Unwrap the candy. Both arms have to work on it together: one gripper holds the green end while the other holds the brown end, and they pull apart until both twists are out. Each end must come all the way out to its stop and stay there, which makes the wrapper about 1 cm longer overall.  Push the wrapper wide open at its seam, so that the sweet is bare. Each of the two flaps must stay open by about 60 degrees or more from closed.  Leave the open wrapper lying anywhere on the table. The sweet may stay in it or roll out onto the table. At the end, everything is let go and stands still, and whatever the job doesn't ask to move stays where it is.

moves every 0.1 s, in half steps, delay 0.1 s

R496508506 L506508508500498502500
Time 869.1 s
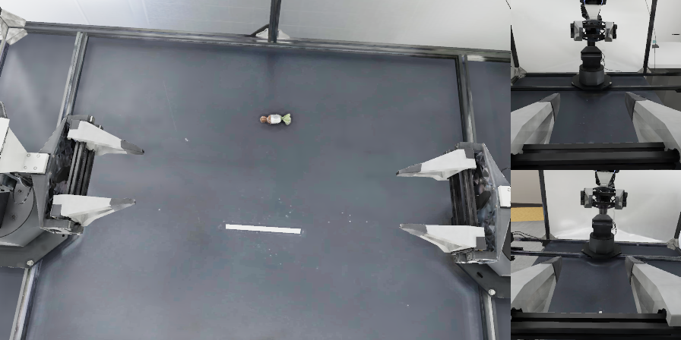C572 R547633286400492503504498600063 L464634294600495494494500400063

R493516514500502500500 L511518515500496504500
R488532531500506500500 L522536533500492508493
R483542541500508500500 L531546544503488512493
R484540537500508500500 L529544540505490510500
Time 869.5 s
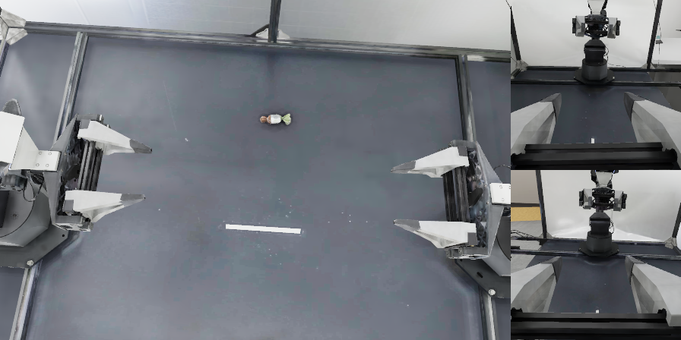C572 R545637289400492505505497600063 L467638297600499496496499400059

R484542539500506496493 L529544540503492512494
R482544539498502494493 L531548544501494514495
R483544545498504494495 L531550546501492516500
R483550547497502490495 L533544548503494516494
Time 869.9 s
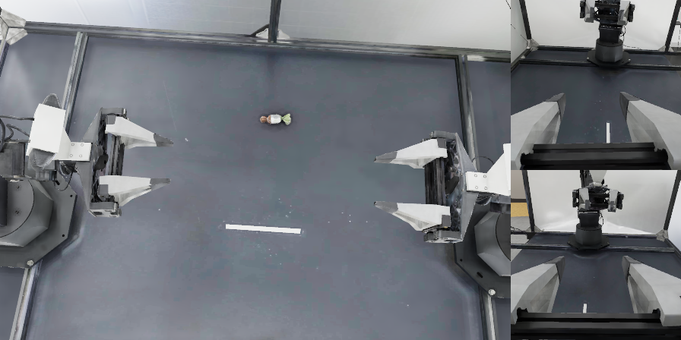C572 R542644296401495508509496600057 L472649305600509502502499400053

R479554547495500484495 L537540546501496516494
R481552549497502484500 L537534550501496516500
R477546552497500482495 L539534550501496516494
R473542552497498480500 L541536550503498518494
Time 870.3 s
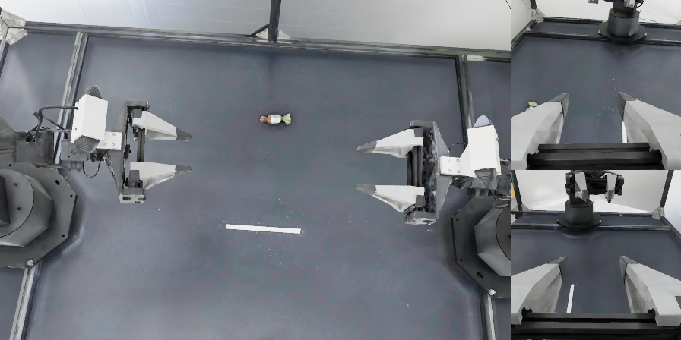C572 R539656304401506509509497600051 L478660312597523504504499400046

R475540554497498480500 L539534548503498516500
R475542554499496480495 L539534550501500516494
R475542554499496478500 L539536552501500518494
R477540554499496478500 L539532552501500518500
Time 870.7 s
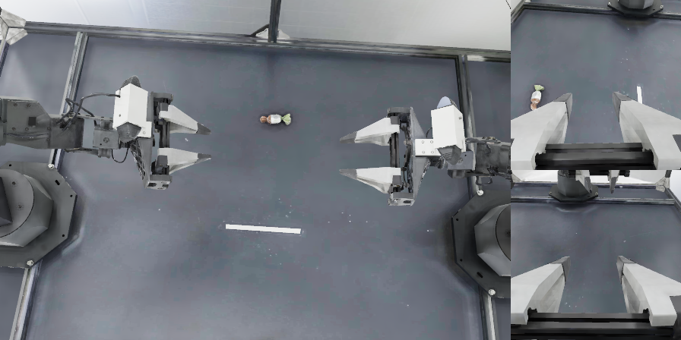C572 R535666313403521507507498600046 L484670320593536504505499400039

R475542554499496478500 L539534552503500518494
R476544558499496476500 L541536554503500518495
R477540554501496478500 L537532550503500516500
R477540554501496476492 L537530552503500516495
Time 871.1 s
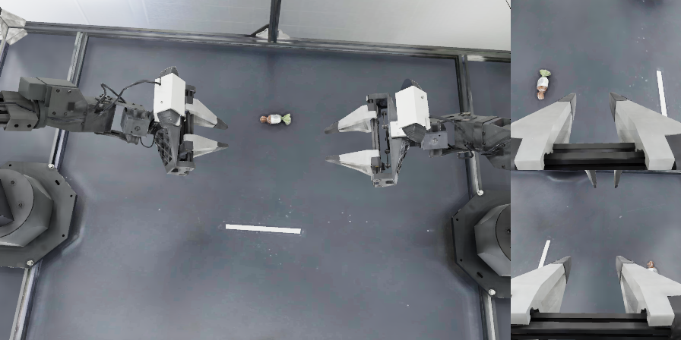C572 R532675321407537503503498600044 L490680328587549503504499400032

R478542558501496476492 L539528554503500516495
R479536551501496480500 L533522548505500512500
R479538553503496480500 L533522548505500512500
R476540558503496478500 L537524550505500512500
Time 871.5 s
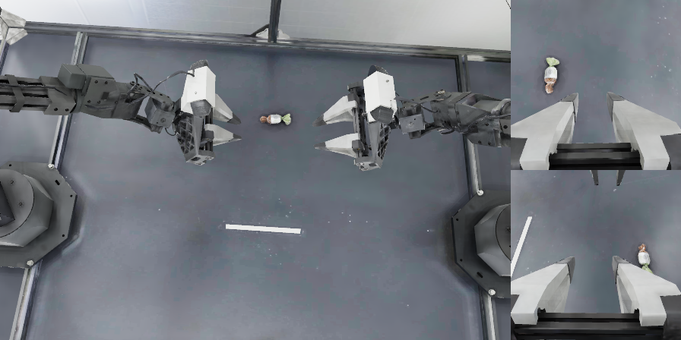C572 R529685330414551500499499600037 L495689335580560502503498400028

R479534553503498480500 L535518546504500508500
R479532555503498484500 L533516548504500508500
R479532553503498486500 L533514546504498506500
R479528551503500486500 L531510546506498506500
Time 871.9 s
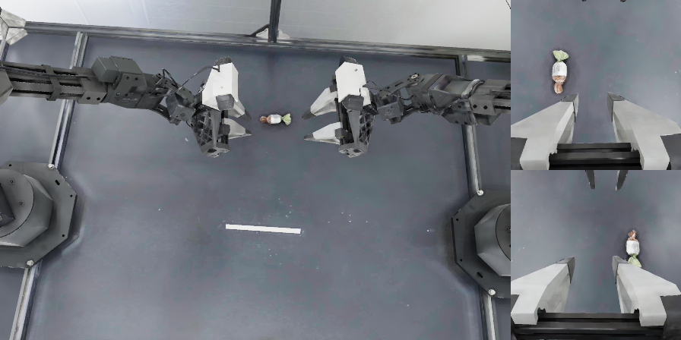C572 R526694337422562497496500600037 L500697341574567501503498400028

R481518545503500490500 L529502540506498504500
R486502531504500496500 L522488531
R488500527504502498500 L520484525
R488498529 L520484527504498496500
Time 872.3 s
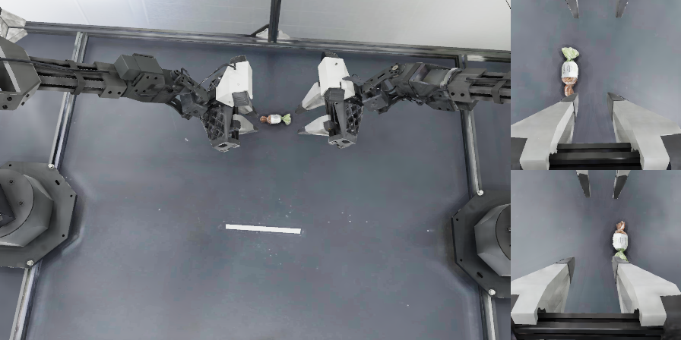C572 R524700343427568496494500600037 L503703345571571501502499400028

R488498529504504498500 L520486527
R488496525 L518482527504498496500
R490492525 L518480525504498496500
R487492523502502500500 L518480525504498496500
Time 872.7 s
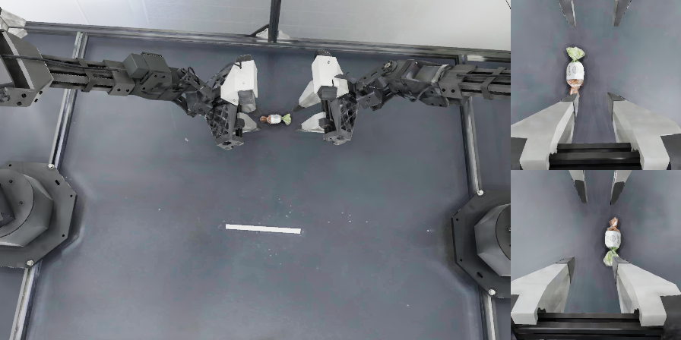C572 R523703345429570496494500600037 L504705347569572500502498400028

R488490525 L517480523504498496500
R489490523 L515478523506496496500
R491486519 L515474521506496496500
R493482514 L513470517506498494500
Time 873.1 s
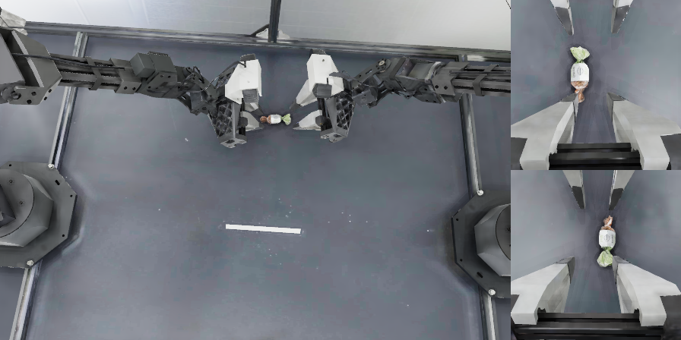C572 R522705347430572496494500600037 L505707348568573500502498400028

R493480512 L513468513504498494500
R493480510 L513468513503498492500
R493478510 L513466513505498492500
R493478510 L511466513505498492500
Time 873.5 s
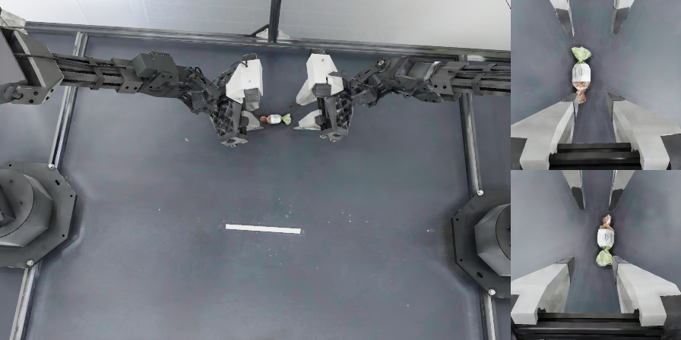C572 R522705348430572496494500600037 L506707349568573500502498400028

R493480510 L509470513506498494500
R495482508 L507472510504498494500
R496486504 L504478506
R498490502 L504486504
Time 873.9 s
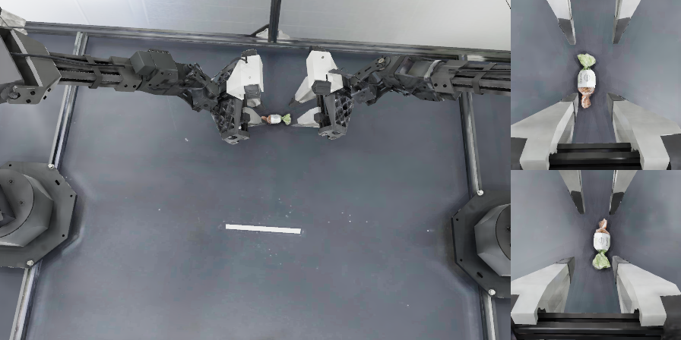C572 R521704349429571497495499600037 L506705350570572502503500400028

R500494500 L502494502
hold
hold
hold
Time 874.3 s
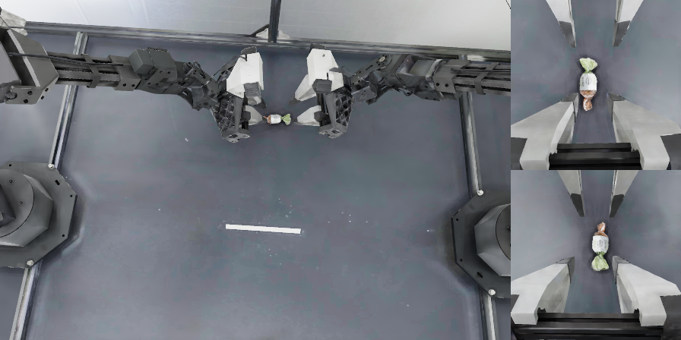C572 R521703349429570497495499600037 L507704350570571502503500400028

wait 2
R498520504500504498500 L500510502
R496534506500508498500 L502518508500502500500
R496544506500508496500 L502524508
R498546502498506496500 L500534506
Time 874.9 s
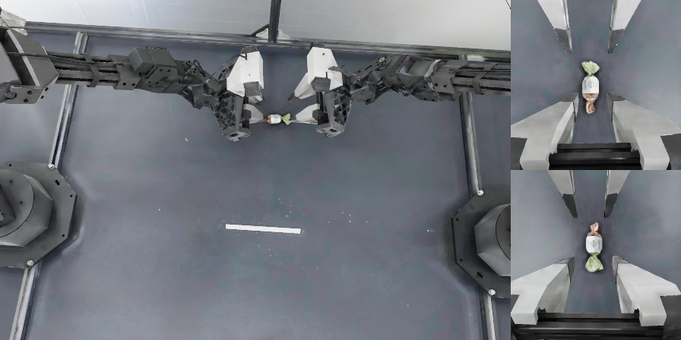C572 R520704351428570501499498600037 L508703351571570503503502400028

R498542494 L498538500
R500538492 L498540498496500504500
R499536490 L496538496496500504500
R499534490 L496538498
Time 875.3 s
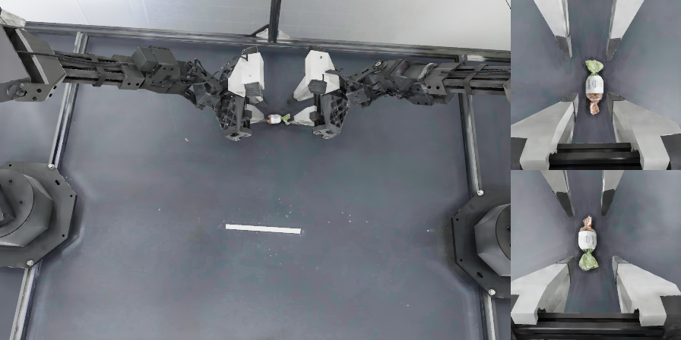C572 R520709352429570503502498600037 L508706352571570503502502400028

R499528490 L496532498
R499526490 L496534496496500504500
R499530490 L496536496
R499526490 L496532496
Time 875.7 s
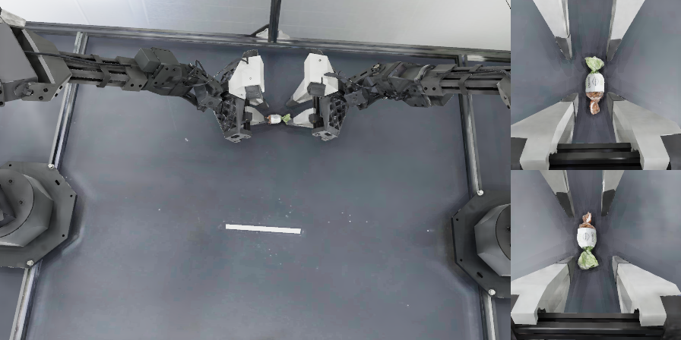C572 R520711352429570503502499600037 L508708352571570503502502400028

R499520490 L494526494496500504500
R499518490 L496522496
R499516490 L496522496
R499516490 L494522494496500504500
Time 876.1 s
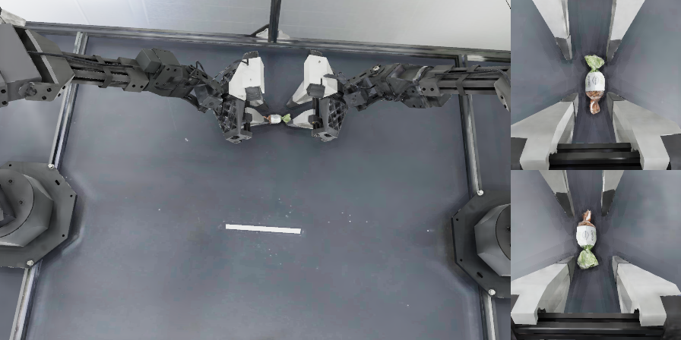C572 R520712352429570503502499600037 L508709352571570503502502400028

R500512492 L496522494
R500506494 L496516496
R500504496 L498510496
R500502496 L498506498
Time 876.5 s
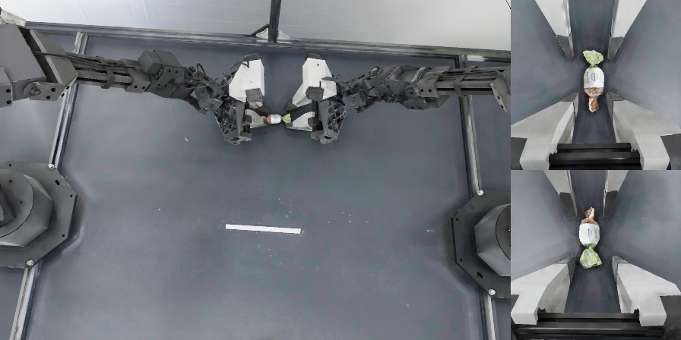C572 R520713351429571502502499600037 L508711352570571502502501400028

R500504496
R500504496
R500504498
R500504498
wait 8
R502502494
R502502492
R500502492500500500463 L500502498500500500472
R502504492500500500463 L498502500500500500472
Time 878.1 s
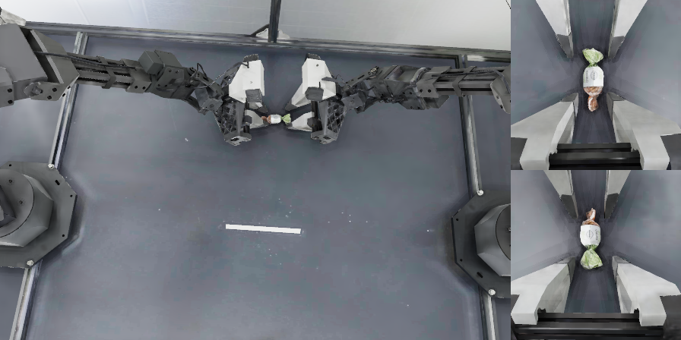C572 R519713351429570501501499600030 L508712352570571502502500400022

R506502496500500498478 L498500500500500500485
R508502500500502498482 L500500500500500500493
R508502500500502498482 L500500500500500500493
R506502502500502498482 L500500500500500500493
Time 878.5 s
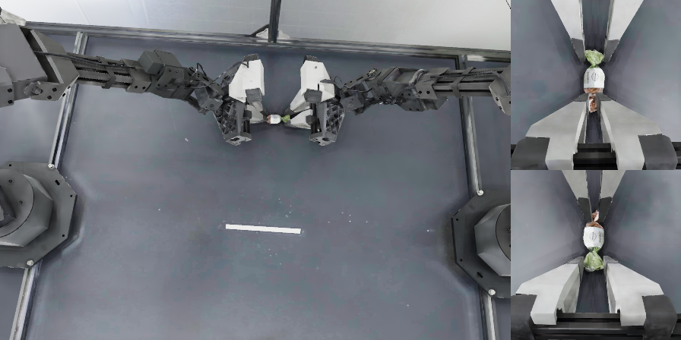C572 R519713350429570501500498600019 L508712352570571502502500400007

R506494500 L500494500
R506488502 L500490498
R506482502 L498486498
R506478502 L498480502498500500493
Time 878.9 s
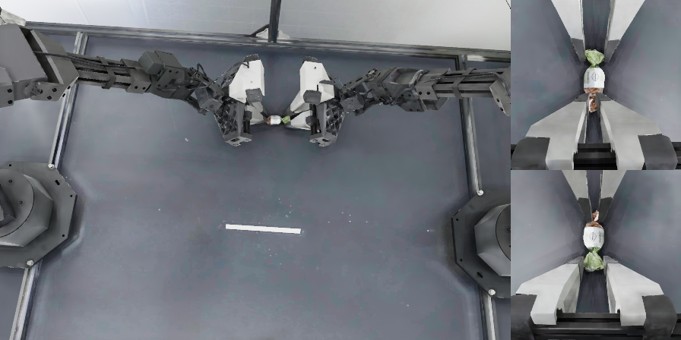C572 R519713350430571501500499600019 L508712351570571501502499400006

R508478505498500502490 L494480504494500500494
R509480509 L493480508492500498500
R513482513496504502490 L491484513490500499500
R515484517496504502490 L491484519490498499500
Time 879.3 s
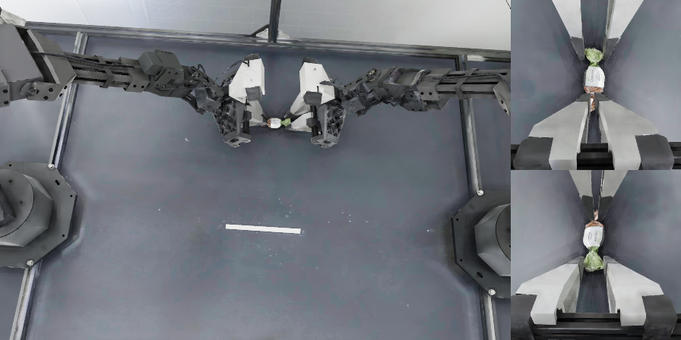C572 R519712347430572498498501600019 L507710349570572496501493400004

R517484519498506502490 L489486521490498499496
R517484519498506502490 L491486521490496497496
R513484517496504502490 L493486516490496497496
R515486519496504502490 L493488516490496499496
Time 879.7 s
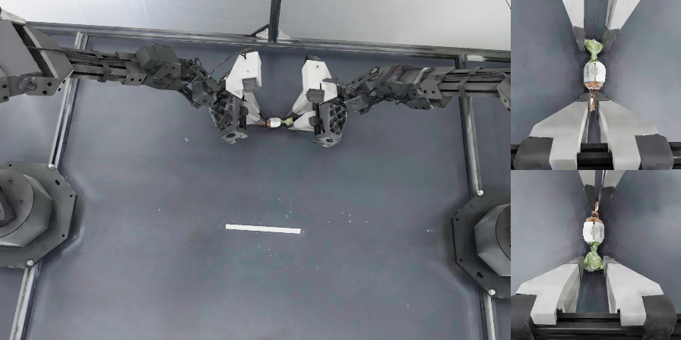C572 R520711347430572497498503600019 L506710349570571490501485401004

R515490521 L493490520494498498496
R518492525500506502490 L492490525496496498496
R518492525502506502490 L492494525
R516492525502506502490 L492496527
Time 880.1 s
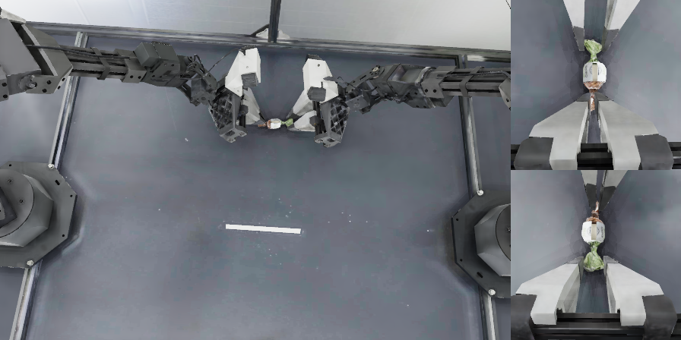C572 R520710347430571495498505600019 L506709348570570486500480402004

R516494525502506500490 L494496524
R515494523500506500490 L492498525
R515494523502506500490 L494496524
R515494523502506500490 L491498523
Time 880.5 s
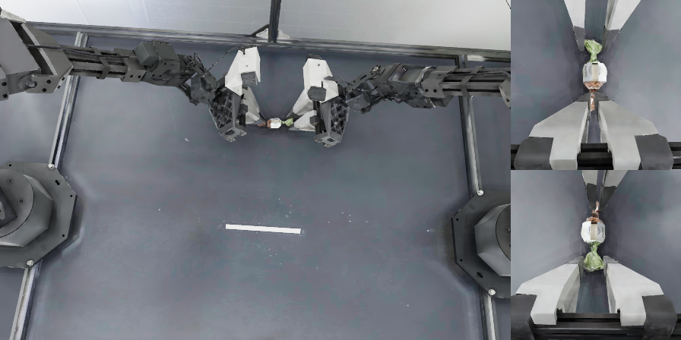C572 R520710347430571495498505600019 L506708348570570486500480402004

R515494523 L491498523
R515494523 L491498523
R515494523500506500490 L491498523
R515494523500506500490 L491498523
R515494523 L492498525
R516494525 L491498523
R516494525 L491498523
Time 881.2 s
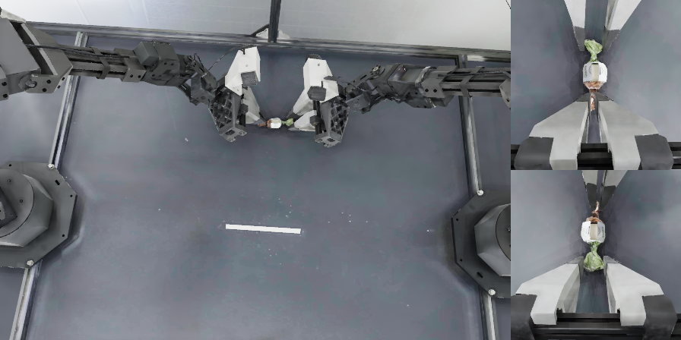C572 R520710347430571495498505600019 L506708348571569486501480402004

R516494525502506502490 L491498523494496500497
R516494525502506502490 L491498523486496501497
R513494523502506500490 L495498524482496499497
R511494523500506500490 L497500522480496499497
R509496521502506500517 L497500520486498501497
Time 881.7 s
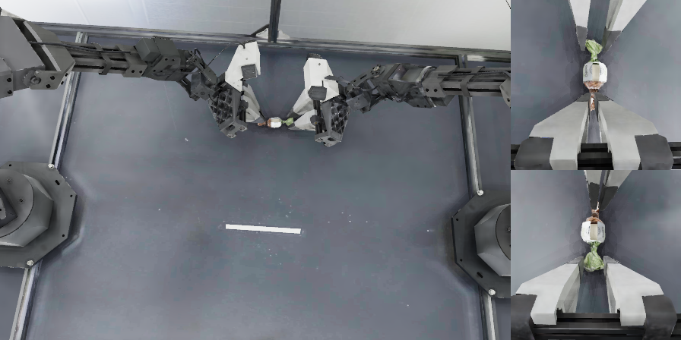C572 R521710347430571495498505600019 L506708349571568480501471404004

R507496520502506500517 L497498520
R505494518502506502514 L497500518
R494490504 L505496510
R488486497502498504500 L508498505
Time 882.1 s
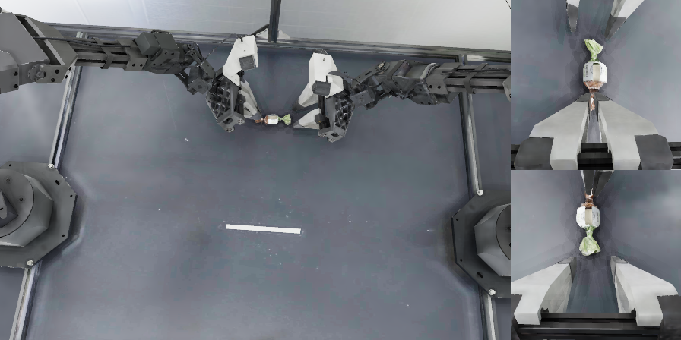C572 R523711350430572498501504600034 L505709351570568478503467406004

R486482499506498504500 L508500503
R478480503508498503492 L506504504
R470478506508498503492 L506504504
R470476502506498504495 L506502504
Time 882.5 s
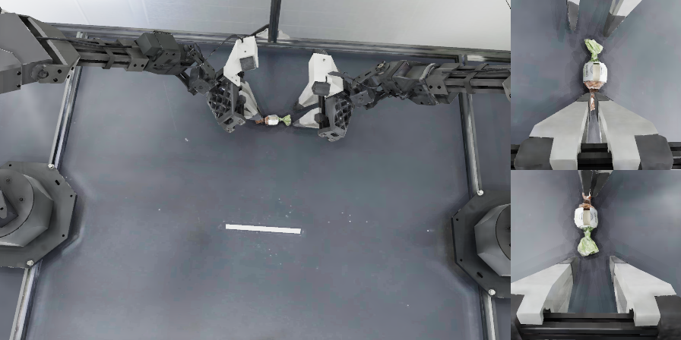C572 R523711351431572500502502600030 L505710351570568478503466406004

R466474506506498506482 L506500504
R464476508504498506483 L506498504
R465478510504498506491 L506498504
R464482508 L506498504
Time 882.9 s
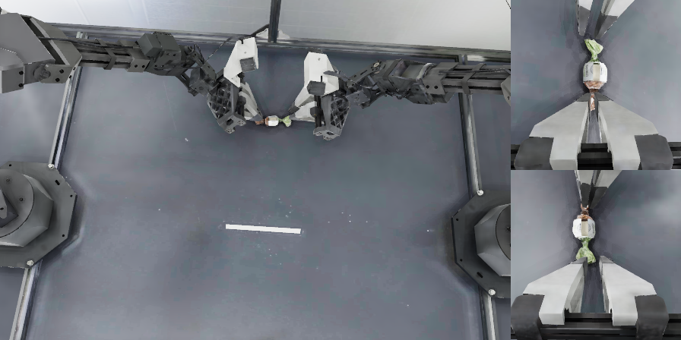C572 R521710352431572501502500600011 L505711351570568478503466406004

R470486504 L506498504
R472488502 L506498504
R472488504 L506498504
R474488504 L504498504
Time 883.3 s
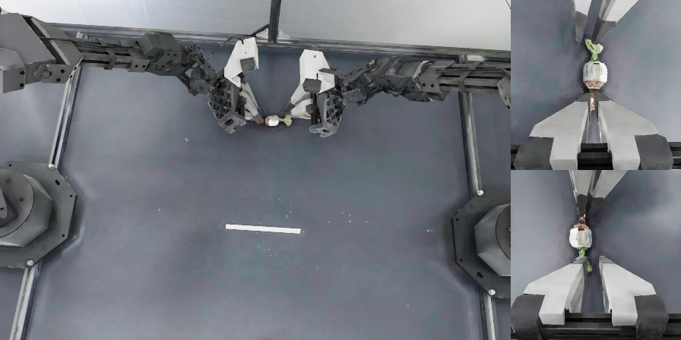C572 R519709353431572501501499600011 L505711351570568478503466406004

R476488499
R480488499
R480488499
R480488499
R480488499
